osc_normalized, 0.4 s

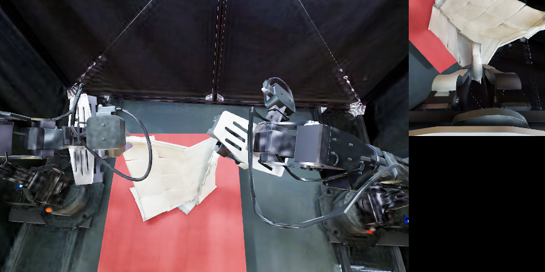R 40 -7 409, 33 45 -83, 26 81 53, 12. L 50 187 401, 38 -49 -78, 92 17 35, 11. Camera -154 21 848, 45 1 -89, 6 -100 1

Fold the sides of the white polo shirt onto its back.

[-0.009, 0.001, 0.002, 0.000, 0.000, 0.000, 1.00, -0.002, -0.004, -0.001, 0.000, 0.000, 0.000, 1.00]
